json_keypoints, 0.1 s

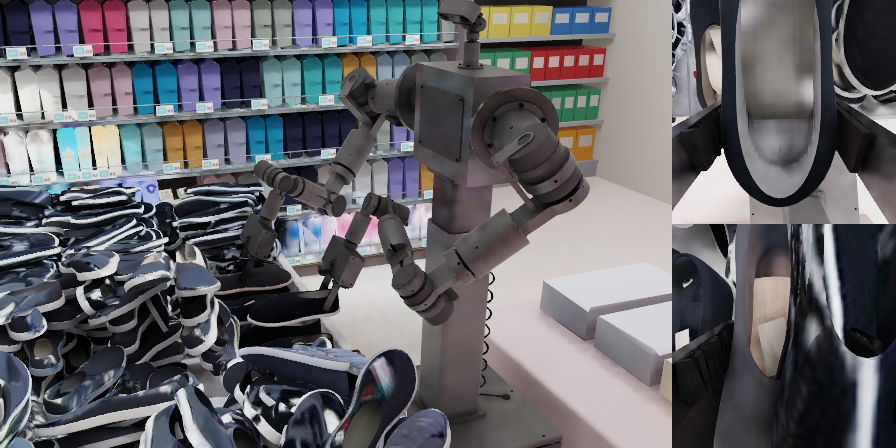R 570 -162 238, 47 0 -88, 0 -100 0, 65. L 392 74 228, 44 -3 -90, -6 -100 0, 56. Camera 943 1675 1068, -32 -88 -34, -94 34 0
{"right": {"points": [513.8, -162.3, 344.0, 569.6, -119.3, 238.0, 569.7, -204.2, 237.6]}, "left": {"points": [340.1, 77.1, 335.9, 390.3, 35.9, 228.0, 394.5, 112.2, 227.9]}}

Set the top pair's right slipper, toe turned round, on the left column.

{"right": {"points": [513.6, -162.3, 355.9, 569.6, -119.8, 250.0, 569.7, -203.7, 249.6]}, "left": {"points": [341.2, 78.5, 344.8, 392.6, 57.5, 236.9, 394.6, 93.2, 236.9]}}
